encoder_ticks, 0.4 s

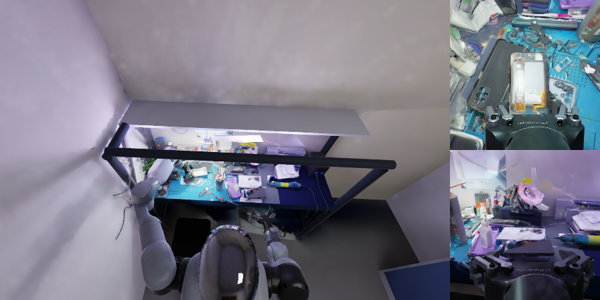R joints -106 73 31 127 12 -14 -1, 416 -219 109, 95 14 -29, 15 -99 0, 102. L joints -10 -55 66 -37 -32 11 64, 678 258 41, 16 -39 -91, -96 -27 -5, 72. Camera -64 15 1239, 64 1 -77, 4 -100 2
843,2881,2400,3496,2189,1885,2038,102,1938,1420,2794,1622,1680,2177,2780,72

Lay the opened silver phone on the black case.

843,2881,2400,3496,2189,1885,2038,102,1939,1349,2779,1724,1668,2203,2753,55
